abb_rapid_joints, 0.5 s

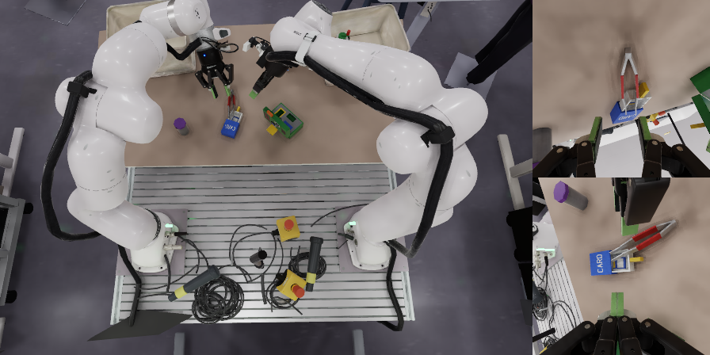R joints 17 10 16 -116 44 119 -49, 428 18 123, -30 56 -77, 76 -34 -55, 0. L joints -29 26 12 -93 -28 85 -2, 463 136 70, -61 -22 -76, 0 -96 28, 42. Camera -141 -26 1069, 28 0 -96, -1 -100 -1
T_ROB_R: MoveAbsJ [16.6,9.5,16.1,-115.8,43.7,119.1,-49.3], vmax, fine, tool0;
T_ROB_R: g_MoveTo 0.4;
T_ROB_L: MoveAbsJ [-29.4,26.5,12.5,-93.2,-27.6,85.4,-2.0], vmax, fine, tool0;
T_ROB_L: g_MoveTo 41.7;

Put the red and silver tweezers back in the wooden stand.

T_ROB_L: MoveAbsJ [-25.1,41.7,10.5,-72.7,-30.9,74.2,-5.6], vmax, fine, tool0;
T_ROB_L: g_MoveTo 42.3;
